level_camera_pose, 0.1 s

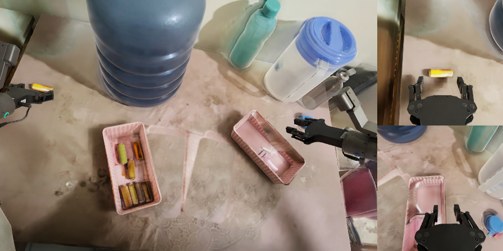R 430 572 286, -47 71 53, 74 -1 67, 34. L -299 670 373, 11 71 70, 99 0 -16, 72. Camera 706, 19 89 41, 98 -21 0
R608643321453571553574499567034 L425668343511571570599500484072

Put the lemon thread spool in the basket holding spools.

R608643321453571553574499567035 L426669345511571570599500484072
